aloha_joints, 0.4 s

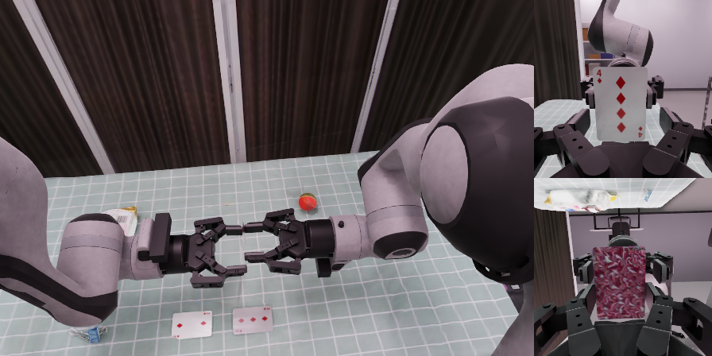R joints -5 15 1 -147 86 89 -28, 379 -18 198, -1 100 0, -100 -1 -1, 54. L joints 22 18 -20 -149 -88 96 121, 375 3 180, 3 -100 0, -100 -3 0, 78. Camera 9 -36 809, 66 -2 -75, -4 -100 -1
[0.379, 0.322, -0.352, -2.596, -1.535, 1.673, 2.113, 0.92, -0.084, 0.262, 0.021, -2.574, 1.498, 1.553, -0.485, 0.63]

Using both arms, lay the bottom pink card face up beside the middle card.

[0.380, 0.325, -0.356, -2.598, -1.537, 1.672, 2.119, 0.92, -0.083, 0.248, 0.026, -2.567, 1.480, 1.531, -0.465, 0.62]
